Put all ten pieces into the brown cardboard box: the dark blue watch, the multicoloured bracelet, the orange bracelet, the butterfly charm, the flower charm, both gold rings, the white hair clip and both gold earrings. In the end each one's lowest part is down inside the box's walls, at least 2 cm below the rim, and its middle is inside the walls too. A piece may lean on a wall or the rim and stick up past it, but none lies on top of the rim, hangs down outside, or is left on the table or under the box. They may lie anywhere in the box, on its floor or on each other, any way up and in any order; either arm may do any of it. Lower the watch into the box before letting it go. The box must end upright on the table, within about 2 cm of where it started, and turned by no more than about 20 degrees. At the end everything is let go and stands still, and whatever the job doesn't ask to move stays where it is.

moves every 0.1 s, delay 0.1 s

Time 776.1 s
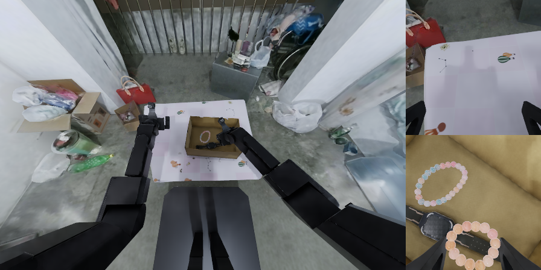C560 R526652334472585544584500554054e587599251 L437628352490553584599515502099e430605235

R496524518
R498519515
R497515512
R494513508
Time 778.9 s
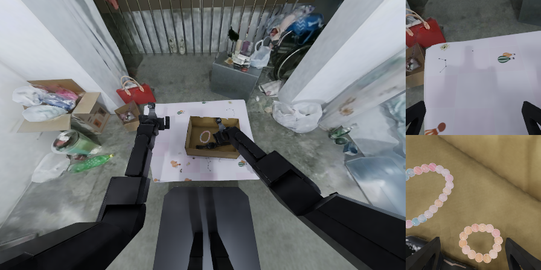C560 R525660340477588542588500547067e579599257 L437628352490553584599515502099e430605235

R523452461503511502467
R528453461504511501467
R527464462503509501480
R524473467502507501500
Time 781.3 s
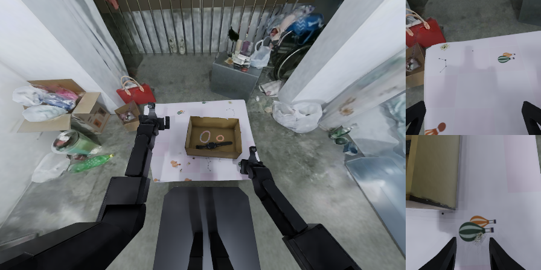C560 R559659296502585553600501495033e590601203 L437628352490553584599515502099e430605235

R506517492497502500500
R506515494497502500500
R506512497
R504510498
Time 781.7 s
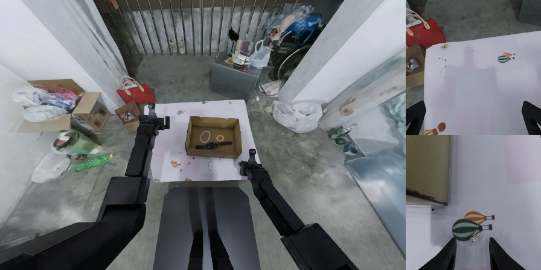C560 R560665294503586551600500493033e588601203 L437628352490553584599515502099e430605235

R504509501
R505507503
R505505502
R505503500
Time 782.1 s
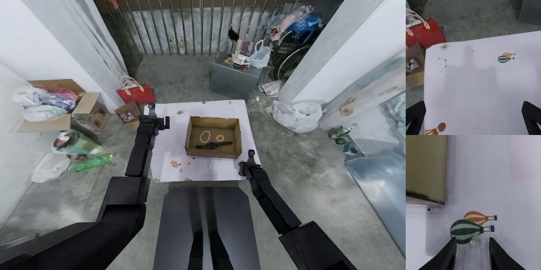C560 R560668295503586551600500493033e588601204 L437628352490553584599515502099e430605235

R504501500
R504500500
R504500500
R504500500
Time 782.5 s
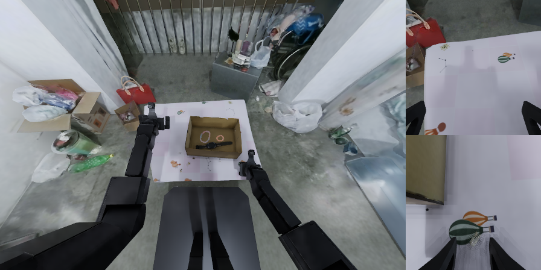C560 R560668295503586551600500493033e588602204 L437628352490553584599515502099e430605235

R503500500
hold
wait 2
R500502502
R500504504
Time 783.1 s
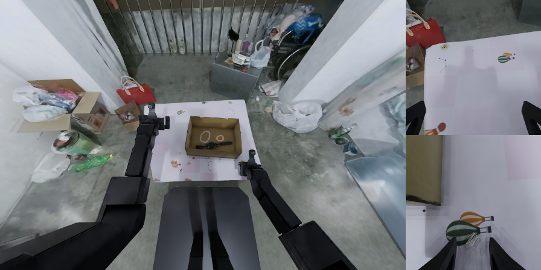C560 R561668295504586550600501492033e588602204 L437628352490553584599515502099e430605235

R499503504
R498503503
R498505501
R499506501
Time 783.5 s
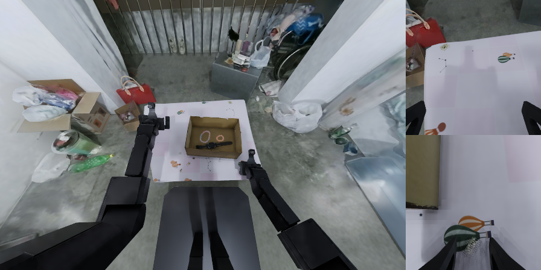C560 R561670296504586551600500492033e587602205 L437628352490553584599515502099e430605235

R499505501
R498504501
R499505500
R499505500499500500467
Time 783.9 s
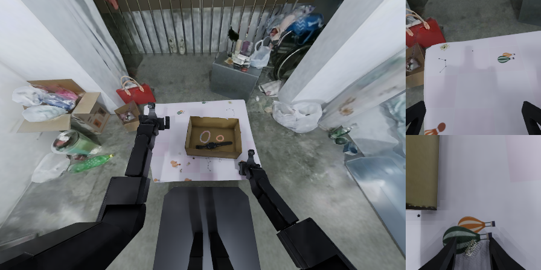C560 R561671296504586551600501492034e587602205 L437628352490553584599515502099e430605235

R500505500499500500466
R497502498499498500480
R497503496
R500500500500500500500
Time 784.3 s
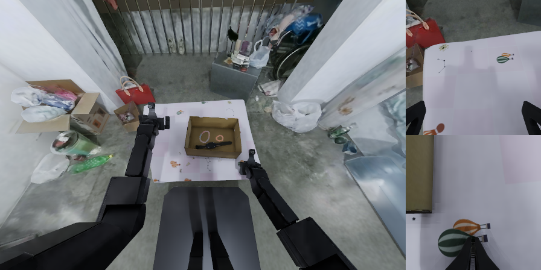C560 R562671297504586551600501491005e587602206 L437628352490553584599515502099e430605235

R500500500500500500495 B500500500
R499500500500499500495
R499500500500500500495
R500501500
R499502500
R499502500
R499502499
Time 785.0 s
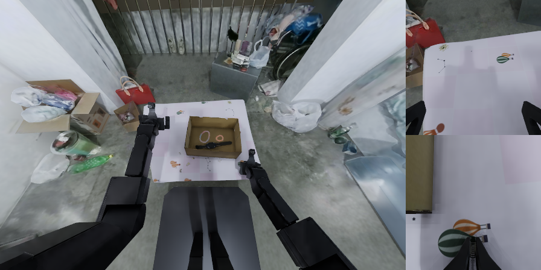C560 R562671297504586552600501491006e587602206 L437628352490553584599515502099e430605235

R499502499
R499502499
R499502499
R499502499
R499502499
R499502499
R499502499
R499502499
R499502499
R499502499
R499502499
R499502499
R499502499
R501483498498500500495
R502464498
R500442503501498500495
R502430506502497500495
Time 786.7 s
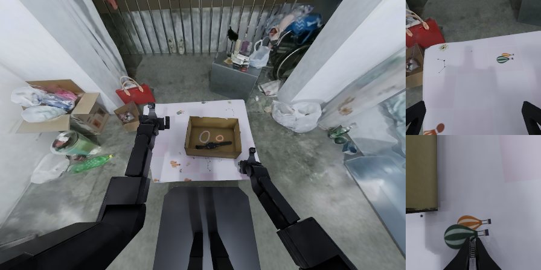C560 R561665296504588546599501490006e587602206 L437628352490553584599515502099e430605235

R496431510501498500495
R487433515501498499495
R476449524502498500495
R468462533504497502495
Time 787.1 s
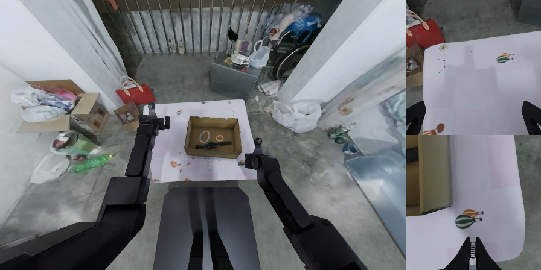C560 R560644298505591541599499489006e590601209 L437628352490553584599515502099e430605235

R464477528501497502495
R475487515
R479499516499499501495
R479511517497499500495
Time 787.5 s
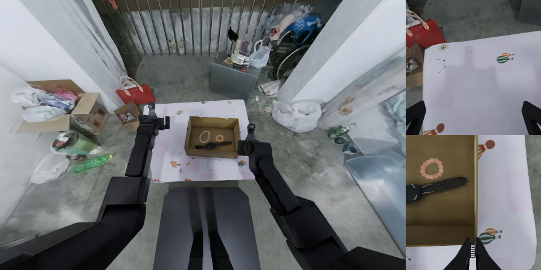C560 R550635309503590543600501491006e584605222 L437628352490553584599515502099e430605235

R471513525497498500495
R479507517
R484514514498499499495
R484522515
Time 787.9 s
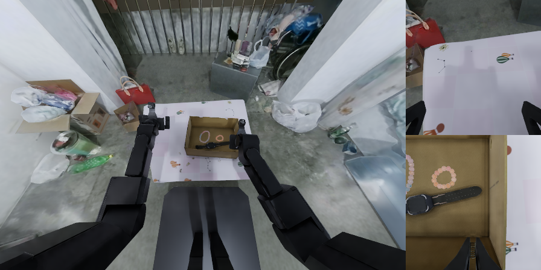C560 R542639317502591541600502492006e577606231 L437628352490553584599515502099e430605235

R479527520496499499495
R483517514497499500495
R490521511498499500495
R493528510498498499495
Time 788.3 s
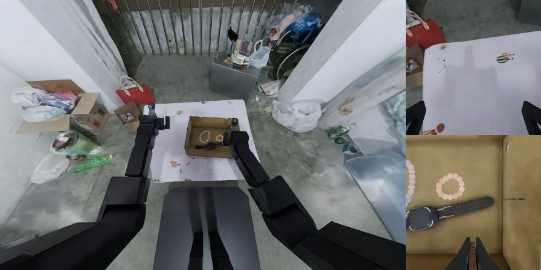C560 R537647324502592539600502491006e571607238 L437628352490553584599515502099e430605235

R494532510496499499495
R494524510497500500495
R497519507
R501517504
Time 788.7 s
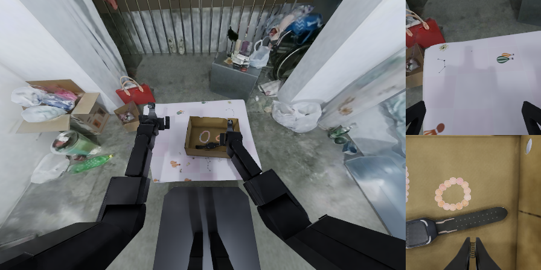C560 R534657328501593536600501493006e568606242 L437628352490553584599515502099e430605235

R503515502
R502511502498500499495
R500508503
R500505505
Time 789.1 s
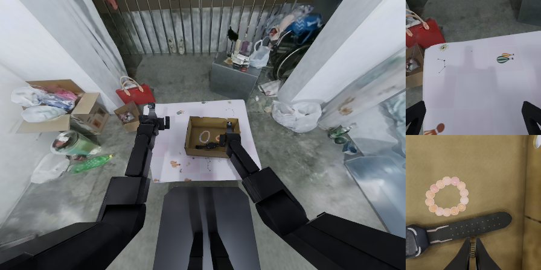C560 R535662329502594535600500493006e567606244 L437628352490553584599515502099e430605235

R500505503
R500507501
R500506502
R500503502500500500523
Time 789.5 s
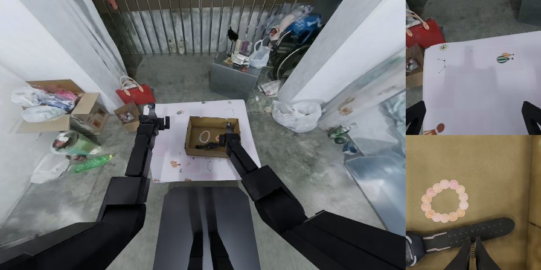C560 R535665330502594535600500493006e567606245 L437628352490553584599515502099e430605235

R500499502500500500523
R499498501500500501519
R499498501
R500498501
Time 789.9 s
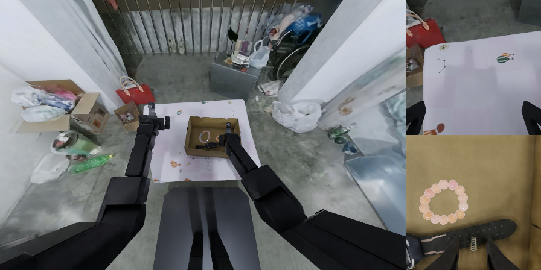C560 R535666330502594534600501493028e567606246 L437628352490553584599515502099e430605235

R500498501
R500498501
R500498501
R500498501
R500498501
R500498501
hold
R498482497503500499500
R495466494506500499500
R490449489511498500500
R489450477511498500500
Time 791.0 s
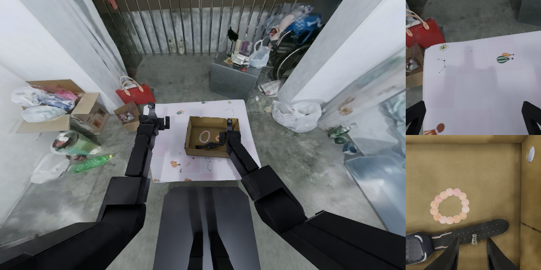C560 R534657331503592539600501491028e567606244 L437628352490553584599515502099e430605235

R491453467511498499511
R493454465512498499511
R492468461510498500507
R494483458507498500500
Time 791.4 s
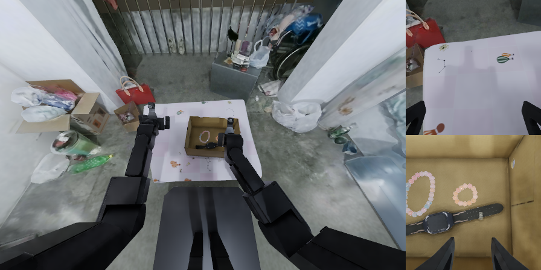C560 R530639322504585552600501491038e567608232 L437628352490553584599515502099e430605235

R496493457505498499500
R496504459506498498500
R495514461507498498500
R495521461505499498500
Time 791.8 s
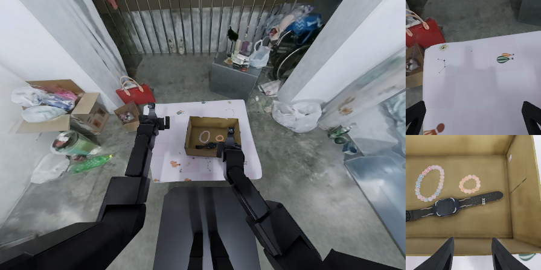C560 R528636309504578562600501492039e568609218 L437628352490553584599515502099e430605235

R497531471504499498500
R496539482504498499500
R497548486501498498500
R500549485500499497500
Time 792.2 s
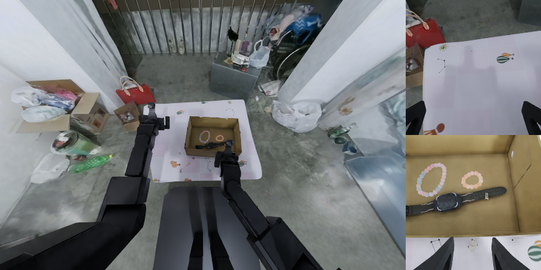C560 R526643304504569572600503492039e567608209 L437628352490553584599515502099e430605235

R499546487500499497500
R499539489499500498500
R500533490499500499500
R501523492
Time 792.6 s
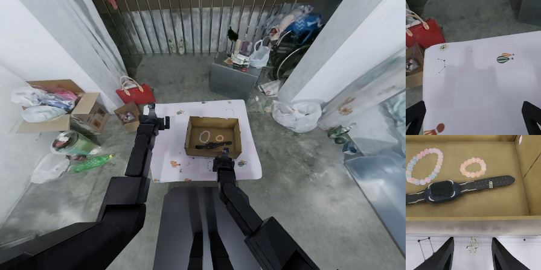C560 R525656303505565576600501493039e566608208 L437628352490553584599515502099e430605235

R501520493
R500516496
R499516497
R500512500
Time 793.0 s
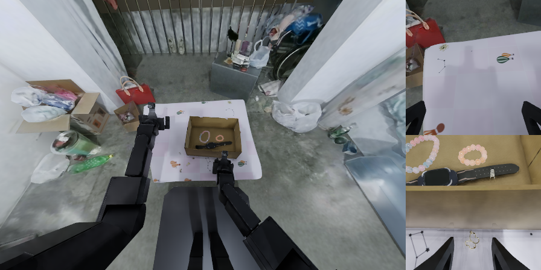C560 R526662302505566575600501493039e565608208 L437628352490553584599515502099e430605235

R500511502
R500510501
R500511500
R500509499e503500508
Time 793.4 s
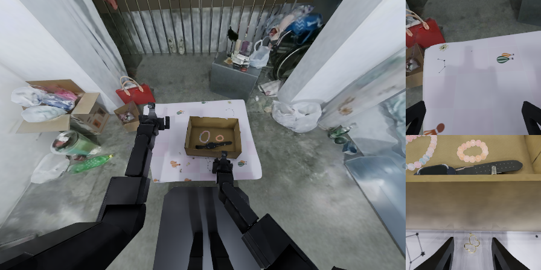C560 R526665303505566575600501493039e564608210 L437628352490553584599515502099e430605235

R500506499e504500506
R499503499
R501503497
R501504496
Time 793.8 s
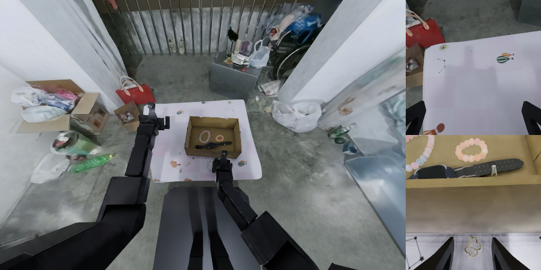C560 R525666304506566575600502491039e564608211 L437628352490553584599515502099e430605235

R502504496
R503504496
R504503497
R502502498
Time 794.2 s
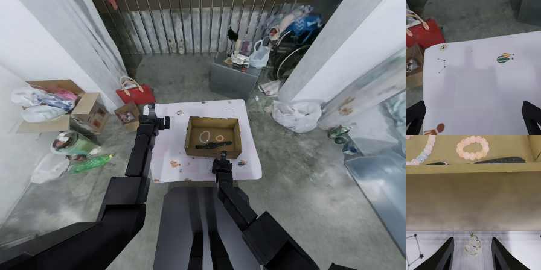C560 R526667303505567574600501492039e564608211 L437628352490553584599515502099e430605235

hold
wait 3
R500505500
R499510501
R499511501
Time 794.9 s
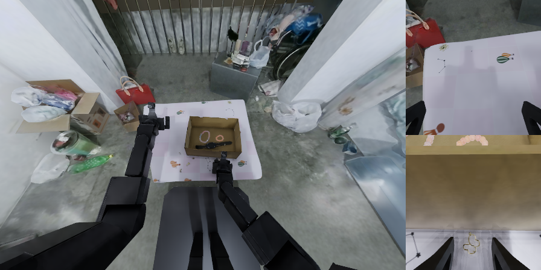C560 R526668303505566575600500493039e565608211 L437628352490553584599515502099e430605235

R498507504
R497502505501501501461
R497502504500501501461
R499502503499502500476
